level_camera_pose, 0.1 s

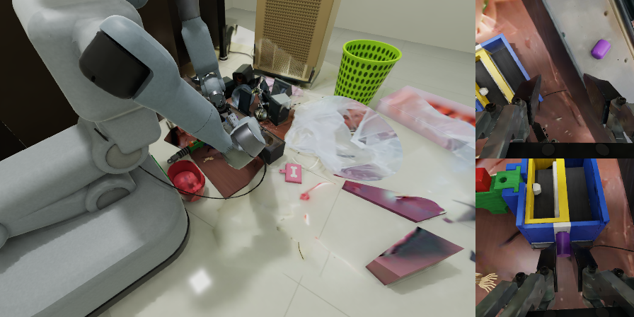R -92 853 909, -45 75 49, 72 -1 69, 15. L -71 757 987, 11 89 43, 95 -22 22, 46. Camera 893, 0 74 68, 100 0 0
R477713477455575549572499569015 L482689497511589543595478522046

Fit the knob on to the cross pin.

R477713477455574549573499569000 L485689499513589545598482507046
